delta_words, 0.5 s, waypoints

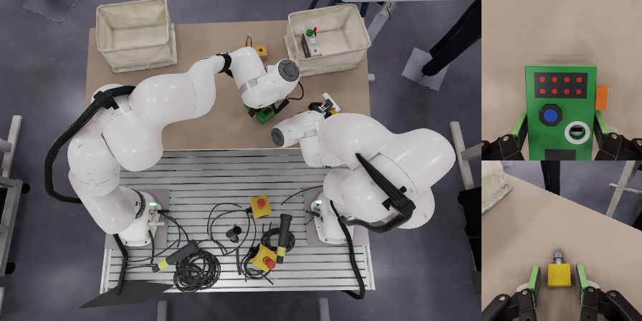R 367 1055 507, 72 49 49, 56 1 -83, 48. L 76 1038 521, -15 98 15, 74 1 67, 76. Camera 1069, -1 96 28, 100 1 0

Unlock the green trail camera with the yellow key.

R left 1 near 1 tipaway 0 close 48 L left 14 up 40 near 3 tipaway 0 open 6
